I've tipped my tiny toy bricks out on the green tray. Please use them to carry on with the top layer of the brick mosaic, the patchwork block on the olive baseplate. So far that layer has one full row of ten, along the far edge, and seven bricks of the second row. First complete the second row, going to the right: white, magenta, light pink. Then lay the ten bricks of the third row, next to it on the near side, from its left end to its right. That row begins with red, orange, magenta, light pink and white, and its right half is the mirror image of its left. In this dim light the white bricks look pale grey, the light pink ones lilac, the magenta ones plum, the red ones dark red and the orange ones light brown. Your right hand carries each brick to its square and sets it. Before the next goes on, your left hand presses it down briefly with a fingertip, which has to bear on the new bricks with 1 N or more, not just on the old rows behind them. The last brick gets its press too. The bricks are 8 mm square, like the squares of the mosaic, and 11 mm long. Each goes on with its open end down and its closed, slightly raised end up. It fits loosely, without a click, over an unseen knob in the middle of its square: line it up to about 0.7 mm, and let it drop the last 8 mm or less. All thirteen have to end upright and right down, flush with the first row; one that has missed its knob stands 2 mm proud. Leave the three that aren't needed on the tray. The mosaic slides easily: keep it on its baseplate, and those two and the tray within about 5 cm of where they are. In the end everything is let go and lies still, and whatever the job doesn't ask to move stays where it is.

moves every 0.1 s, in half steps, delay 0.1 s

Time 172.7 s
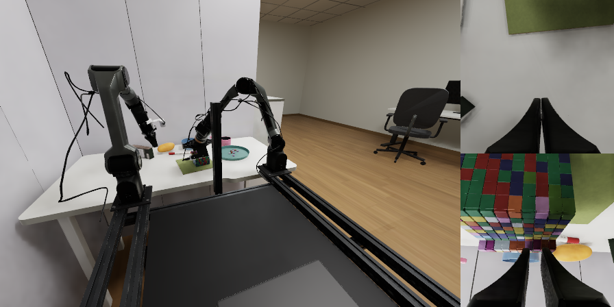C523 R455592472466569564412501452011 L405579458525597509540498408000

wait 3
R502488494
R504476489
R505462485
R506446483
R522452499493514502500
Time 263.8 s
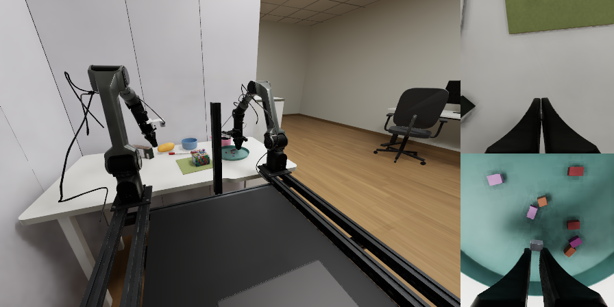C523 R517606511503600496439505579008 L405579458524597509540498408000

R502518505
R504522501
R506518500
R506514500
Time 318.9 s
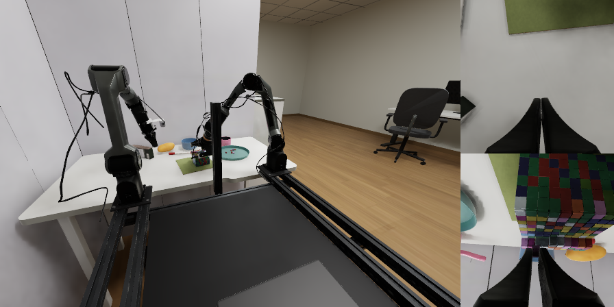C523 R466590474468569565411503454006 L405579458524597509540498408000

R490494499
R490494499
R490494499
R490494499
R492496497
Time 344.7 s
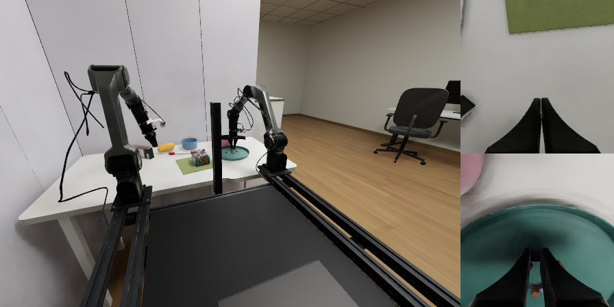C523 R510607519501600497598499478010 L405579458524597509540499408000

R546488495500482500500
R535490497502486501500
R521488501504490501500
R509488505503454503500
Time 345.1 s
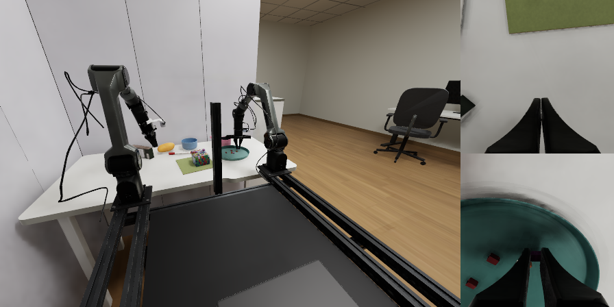C523 R517606517502600495599498487010 L405579458524597509540499408000

R500488506503418503500
R498488506503390503500
R496488505503380503500
R496488505503378503500
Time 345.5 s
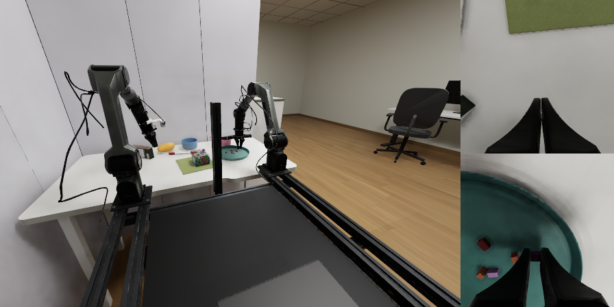C523 R518606517502600495597499523010 L405579458524597509540499408000

R498490506504378501500
R498490506504378501500
R498488506503378503500
R499488504503378503500
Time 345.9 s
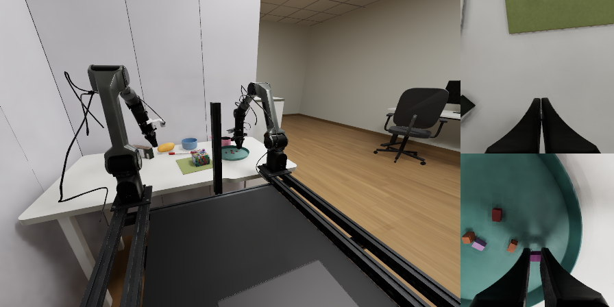C523 R518606516502600495553503585010 L405579458524597509540499408000

R499490504503378503500
R498490506504378501500
R496490505504378501500
R496496505502418501500
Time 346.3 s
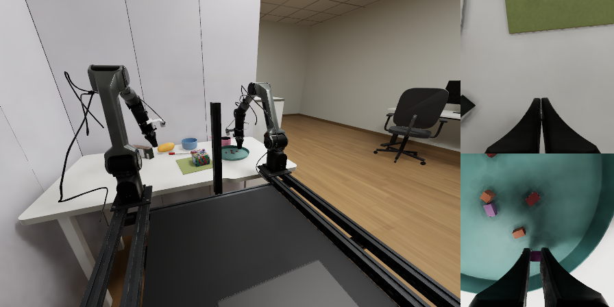C523 R519606516503600496487505599010 L405579458524597509540499408000

R496502505502456501500
R496508505504486501500
R496512505
R497518501
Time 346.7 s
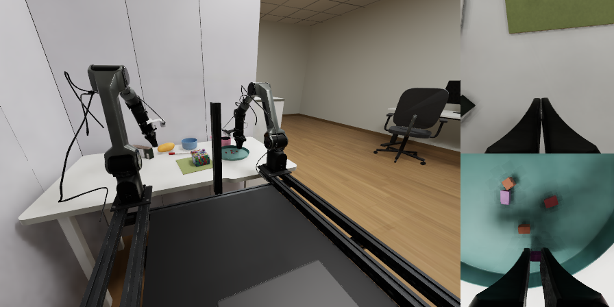C523 R519606516502600497461504592010 L405579458524597509540499408000

R498514499
R500510500
R500508500
R500506500
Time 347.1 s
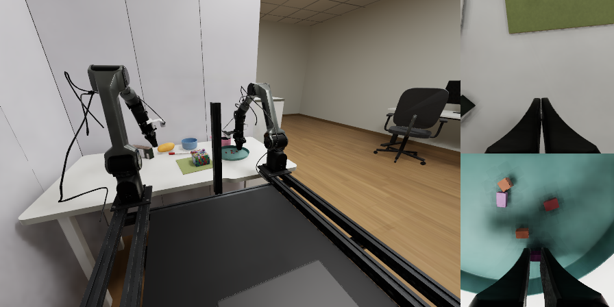C523 R519609516502600498460503592010 L405579458524597509540499408000

R500504500
hold
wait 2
R500500500498500499507
R500500500498500499507
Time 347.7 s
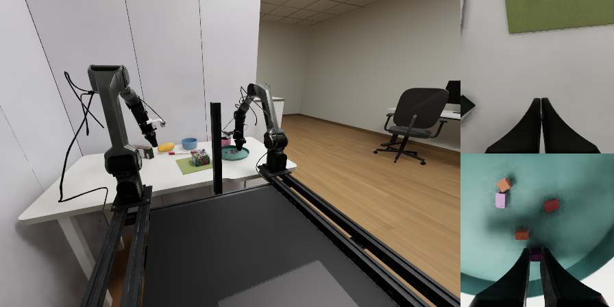C523 R519609516502600498460503592011 L405579458524597509540499408000

hold
R499498504
R499498504
hold
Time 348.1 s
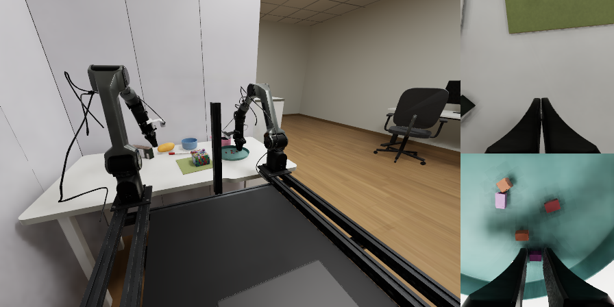C523 R518610516502600498460503592016 L405579458524597509540499408000

R499480502
R500462500
R501466498500546500500
R501474496500594500500
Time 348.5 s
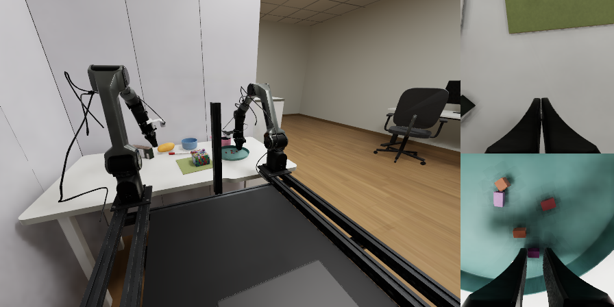C523 R518608517502600498462503592016 L405579458524597509540499408000

R501486498500630500500
R501490496500644500500
R502490494510608508500
R503488491518572515500
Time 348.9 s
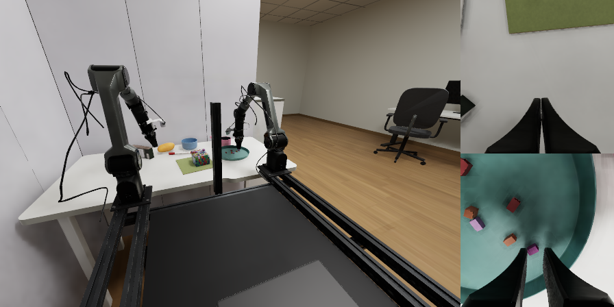C523 R518606517502600497526502597016 L405579458524597509540499408000

R501490490527544518500
R501490498532536522500
R501490498534536525500
R500488500534534525500
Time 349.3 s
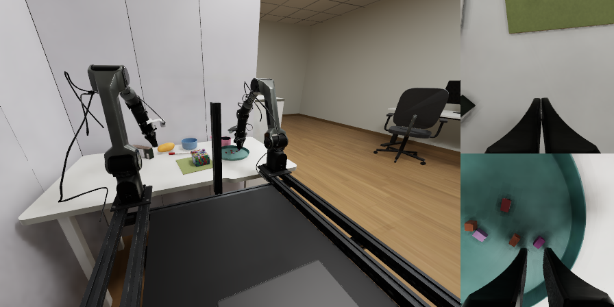C523 R519606515494599511551494586016 L405579458524597509540499408000

R501488498533534527500
R500488500531534526500
R501490498530536528500
R503490499530536530500
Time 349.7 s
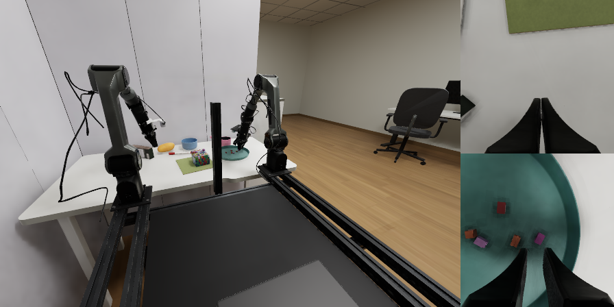C523 R519605513486595528566488574016 L405579458524597509540499408000

R501490498529534532500
R501490498529532532500
R503490499527532533500
R503488499526534535500
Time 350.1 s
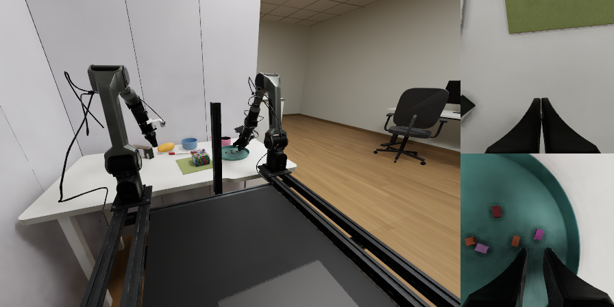C523 R520606512479587545580489559016 L405579458524597509540499408000

R503490497525532537500
R504494495523530536500
R502498494517522525500
R501496498510512514500
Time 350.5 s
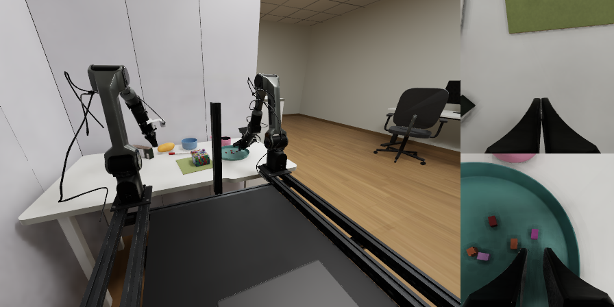C523 R521605511473576559590498544016 L405579458524597509540499408000

R500496500504506506500
hold
R499500496
R499500496
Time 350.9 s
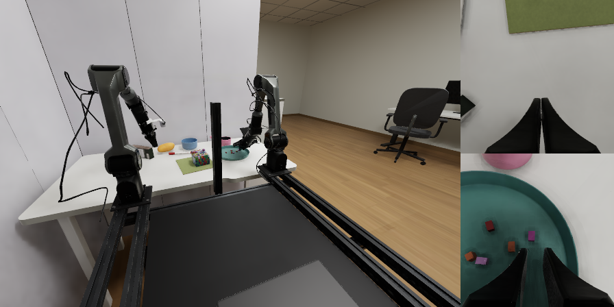C523 R521605512473573562591499541016 L405579458524597509540499408000

R499500496
hold
hold
hold
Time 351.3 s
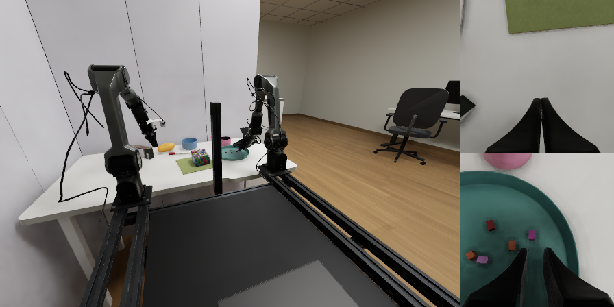C523 R521605511473573562592500540016 L405579458524597509540499408000

hold
R500500500500500500507
R500500500500500500507
hold
hold
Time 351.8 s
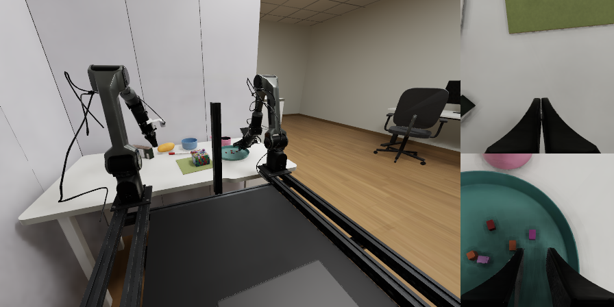C523 R521605511472573562592500540022 L405579458524597509540499408000

hold
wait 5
R492502512500500500490
R486506521500500500490
R482506526500500500495
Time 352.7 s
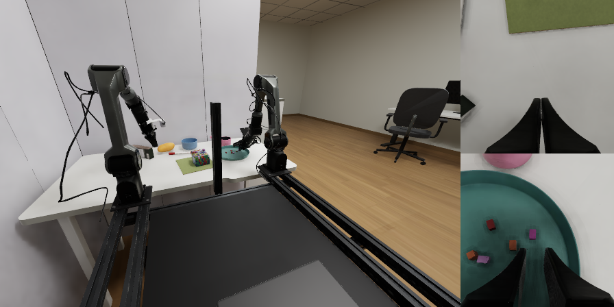C523 R521605512473573562592500540015 L405579458524597509540499408000

R482504526
R490504518
R495508509
R496510505
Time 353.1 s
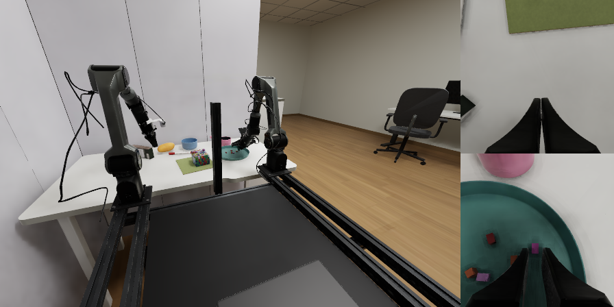C523 R519605515472572563592501540013 L405579458524597509540499408000

R498510506
R498508506
R497506508
R497504509
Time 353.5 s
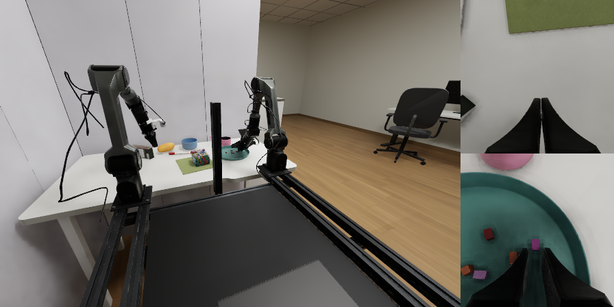C523 R519608514473574562592501540013 L405579458524597509540499408000

R497504509
R497502509
R496500511
R497502509
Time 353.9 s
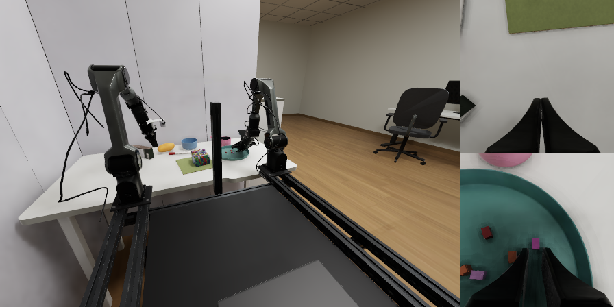C523 R519609515473574562592500540013 L405579458524597509540499408000

R497502508
R498502506
R498502506
R499502504
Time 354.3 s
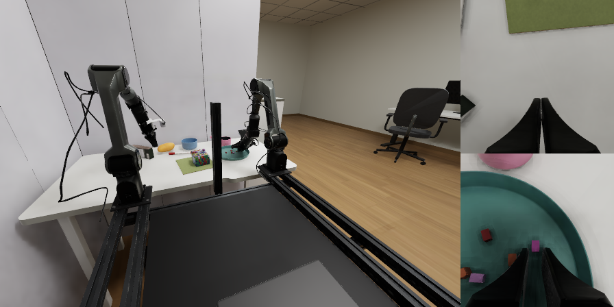C523 R519609515473573563592500540013 L405579458524597509540499408000

R499502504
R499502504
R499502504
hold
hold
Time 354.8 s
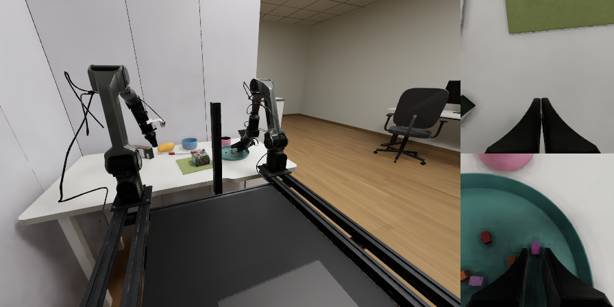C523 R518609516473573563592500540013 L405579458524597509540499408000

hold
hold
R501502498500498500493
R501502498500498500493
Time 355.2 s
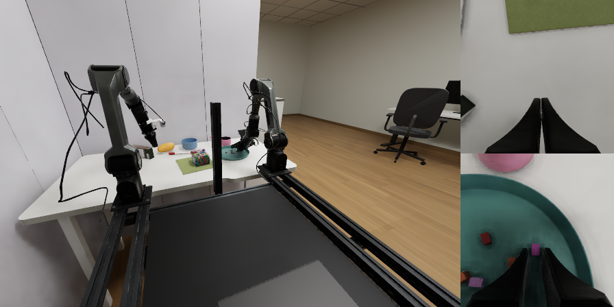C523 R518609516472573563592500540010 L405579458524597509540499408000

hold
hold
hold
hold
R501502498500500500507
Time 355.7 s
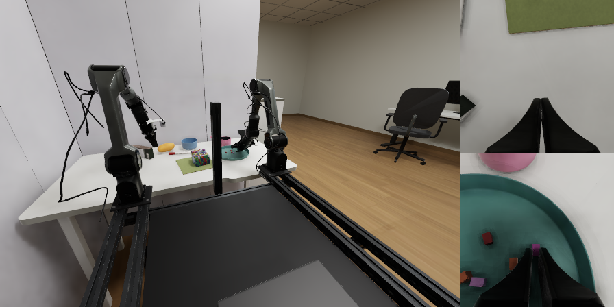C523 R518609516472573563591500541006 L405579458524597509540499408000

hold
R501476498
R501452498
R485420482491496507500
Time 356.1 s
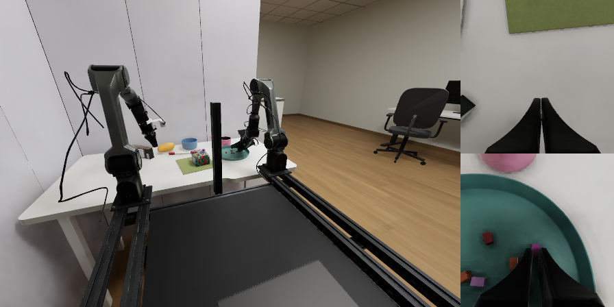C523 R518609516472573563591500541006 L405579458524597509540499408000

R468396470484490516500
R452408455483484511500
R445428451489480502500
R441444450493476495500
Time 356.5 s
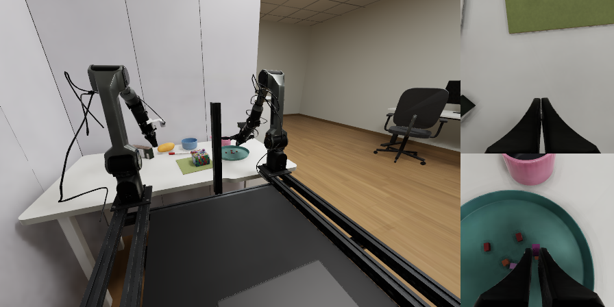C523 R513596510465577554589509545006 L405579458524597509540499408000

R437452450496474492500
R435456449499474491500
R436460452502474488500
R434464451505474487500
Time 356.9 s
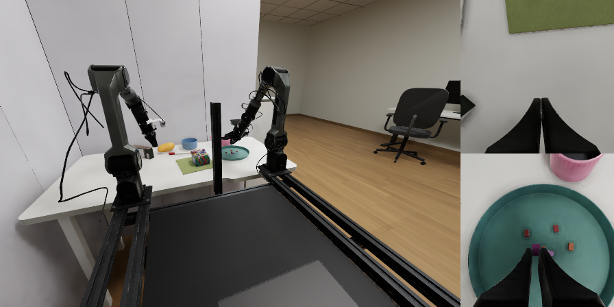C523 R504590500462581544581507558006 L405579458524597509540499408000

R433466449507474486500
R438468455509478486500
R437470456515478486500
R434472458518478485500
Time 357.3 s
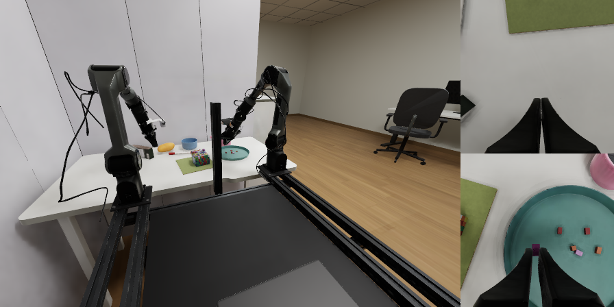C523 R494588491463584539571498570006 L405579458524597509540499408000

R439476462517480487500
R439482462520482486500
R436488458522482485500
R444488465521486488500
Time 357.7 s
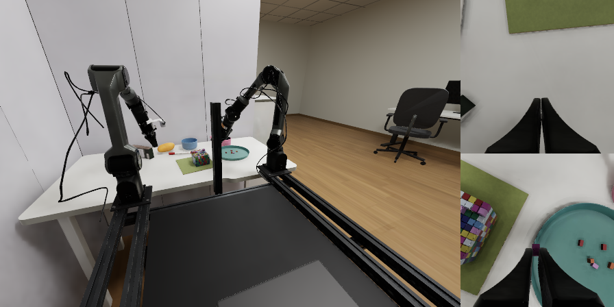C523 R484586484464584541561488578006 L405579458524597509540499408000

R445488470527488490500
R447490475529490491500
R450488478528492493500
R455488484529494497500
